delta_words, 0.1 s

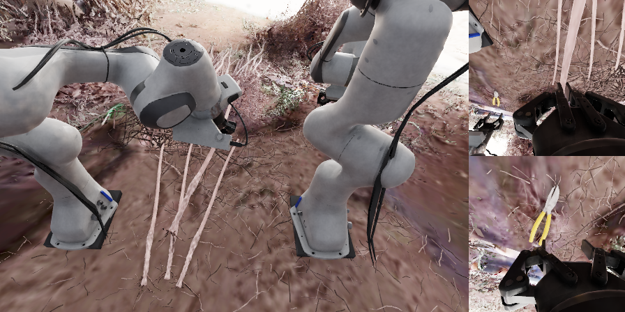R 405 661 819, 4 99 14, -96 0 29, 72. L -52 524 533, 11 93 34, -96 1 27, 11. Camera 773, 0 76 65, 100 0 0

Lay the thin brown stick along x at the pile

R right 0 close 1 L left 5 up 5 away 48 tipnear 1 cw 1 tipleft 1 close 11
